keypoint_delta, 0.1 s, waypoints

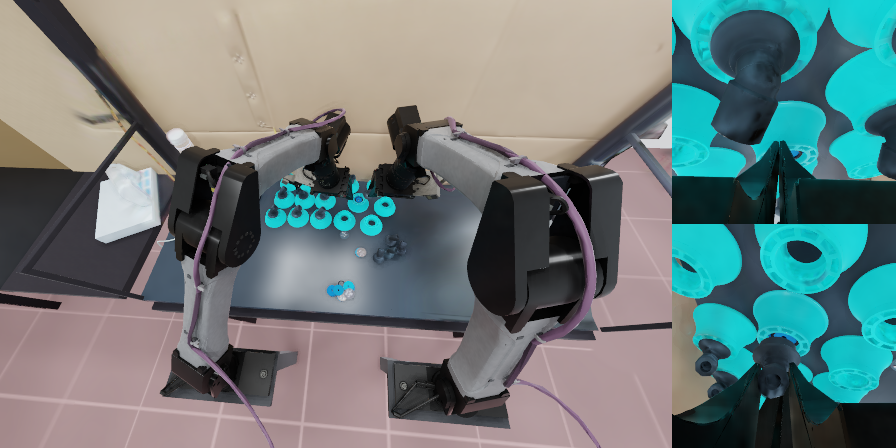R 87 514 363, -10 97 24, -7 23 -97, 16. L 18 550 373, 17 98 11, 23 -15 96, 0. Camera 587, -3 89 46, 100 3 0

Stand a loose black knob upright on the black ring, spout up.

R496507504500504485502496516 L499502500498500500498500500
